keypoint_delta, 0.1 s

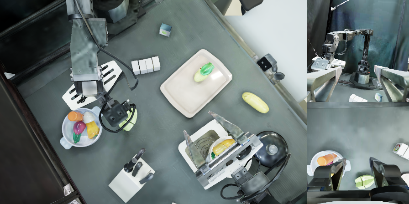R -161 630 172, -15 98 11, 79 5 61, 49. L 98 487 54, -61 -25 75, 79 -15 59, 60. Camera 758, 0 98 21, 100 0 0

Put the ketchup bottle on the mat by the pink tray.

R465492468506504499519501497 L500500500500500500500500500
